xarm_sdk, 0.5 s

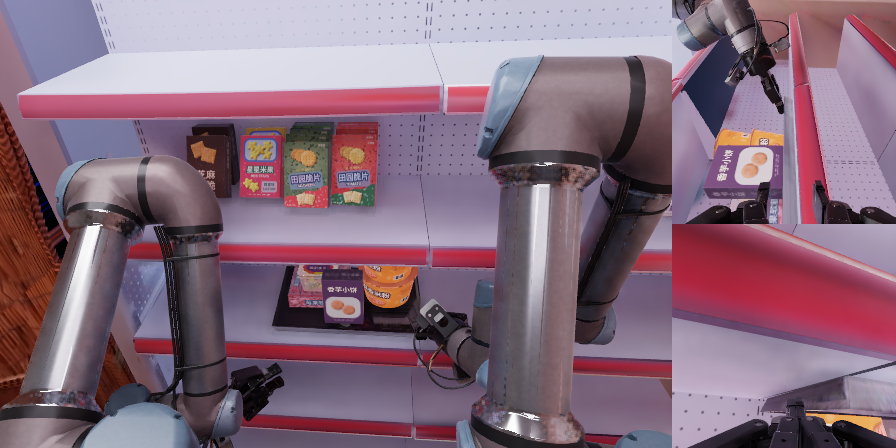R 520 -97 29, 86 31 -40, -36 93 -4, 0. L 341 235 13, 66 -75 1, 1 0 -100, 37. Camera -246 13 790, 83 11 -55, 10 -99 -5
right.set_servo_cartesian([520.5, -97.1, 29.4, -174.1, 66.0, -153.5])
right.set_gripper_position(0)
left.set_servo_cartesian([341.4, 235.2, 13.3, -89.4, 0.5, -138.9])
left.set_gripper_position(360)

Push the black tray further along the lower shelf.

right.set_servo_cartesian([523.2, -84.3, 30.8, -173.8, 66.1, -153.2])
right.set_gripper_position(1)
left.set_servo_cartesian([341.2, 235.2, 13.4, -89.5, 0.4, -138.8])
left.set_gripper_position(357)
